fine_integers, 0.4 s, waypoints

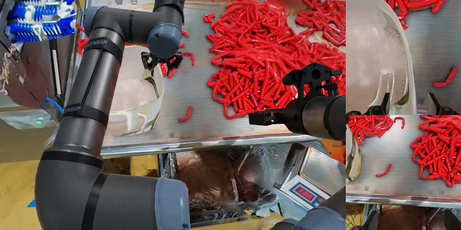R 377 -291 416, 49 -1 -87, 0 -100 0, 88. L 663 -50 269, -1 7 -100, -3 -100 -7, 53. Camera 176 31 879, 44 -15 -88, -17 -98 8
37707,-29085,41559,30363,-43,7860,8759,66333,-5031,26944,-30704,437,97,5305

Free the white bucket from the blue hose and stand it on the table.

37708,-29084,41559,30363,-43,7860,8760,66010,-5563,34207,-30707,438,35,5297
